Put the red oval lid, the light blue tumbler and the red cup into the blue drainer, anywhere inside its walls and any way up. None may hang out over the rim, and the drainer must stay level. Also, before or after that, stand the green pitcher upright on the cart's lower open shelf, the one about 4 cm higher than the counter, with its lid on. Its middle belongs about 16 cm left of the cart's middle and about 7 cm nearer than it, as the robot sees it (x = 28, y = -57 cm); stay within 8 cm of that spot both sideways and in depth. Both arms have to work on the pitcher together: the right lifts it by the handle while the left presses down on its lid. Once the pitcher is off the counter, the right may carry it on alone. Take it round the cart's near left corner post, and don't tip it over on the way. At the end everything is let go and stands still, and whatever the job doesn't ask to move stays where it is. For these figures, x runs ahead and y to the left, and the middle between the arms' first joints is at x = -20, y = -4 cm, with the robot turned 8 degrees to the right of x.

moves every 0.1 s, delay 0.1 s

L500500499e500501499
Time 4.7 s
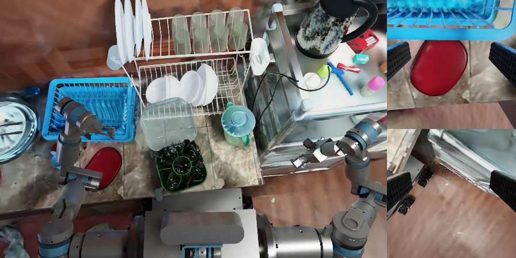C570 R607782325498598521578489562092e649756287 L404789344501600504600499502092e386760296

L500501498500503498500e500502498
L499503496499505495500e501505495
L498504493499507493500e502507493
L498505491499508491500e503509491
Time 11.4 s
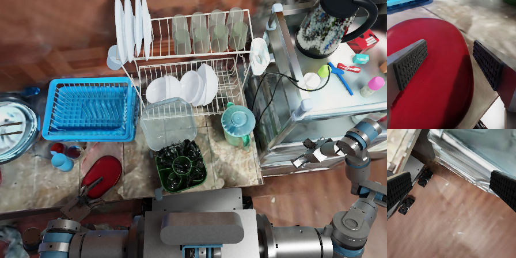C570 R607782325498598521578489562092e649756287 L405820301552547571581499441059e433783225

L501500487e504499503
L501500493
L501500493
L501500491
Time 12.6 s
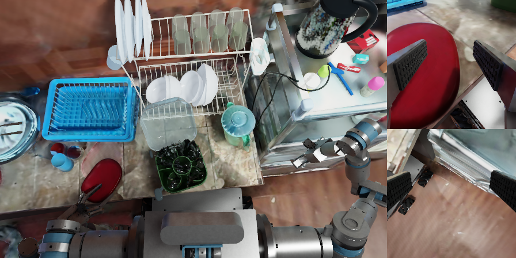C570 R607782325498598521578489562092e649756287 L406815294552547571581499441059e434783227

L499491501
L499498501
hold
hold
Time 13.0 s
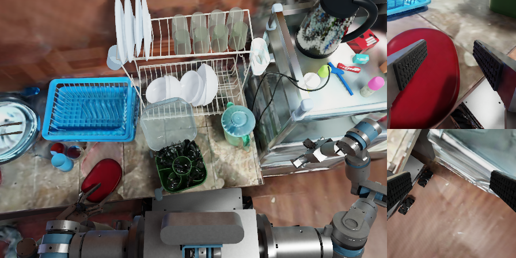C570 R607782325498598521578489562092e649756287 L406812294552547571581499441059e433783232

hold
L494504517e495502509
L483511550e484505525
L481511558e481505529
L490505530e490502516
L498501506
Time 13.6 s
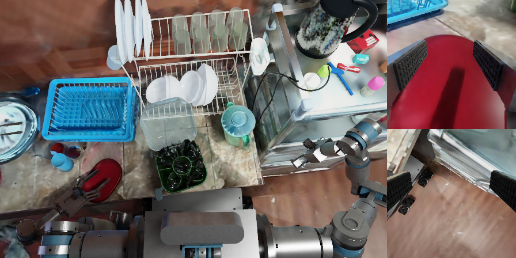C570 R607782325498598521578489562092e649756287 L400815311552547571581499441059e428785239

hold
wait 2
L498505498
L497509496
L498509497
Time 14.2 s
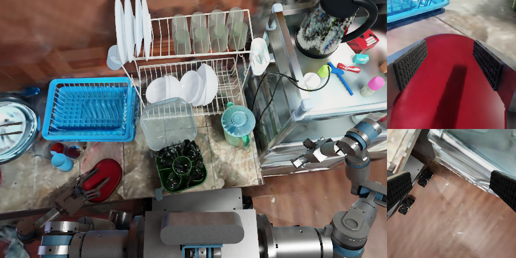C570 R607782325498598521578489562092e649756287 L400817311552547571581499441059e428785239

L499507499
L500506500e502499507
L500506500e502499508
L501504495
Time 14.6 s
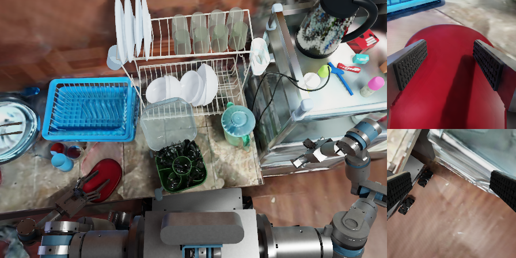C570 R607782325498598521578489562092e649756287 L399820310552547571581499441059e428785239

L501502489
L501501487
L501501487
L501501486e502499502
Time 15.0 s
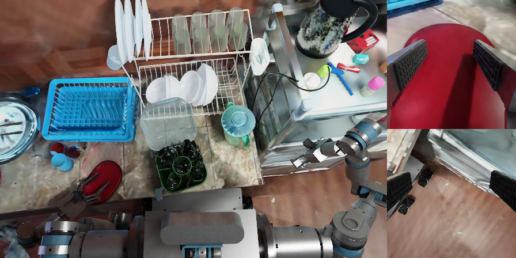C570 R607782325498598521578489562092e649756287 L399821306552547572581499442059e428785239

L501501486e502499504
L502501487
L502501486
L501501486
